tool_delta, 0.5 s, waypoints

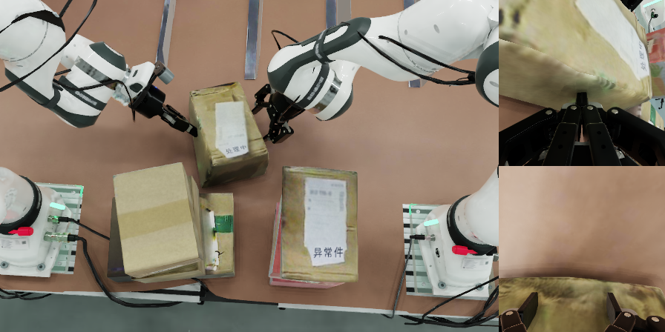R 32 1109 476, -53 83 -15, 33 4 -94, 78. L -130 1078 448, 74 59 -33, 30 -72 -62, 1. Camera 1160, 1 95 31, 100 -1 0

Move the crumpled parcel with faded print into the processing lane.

R444494477501496501501 L533543472494503501499
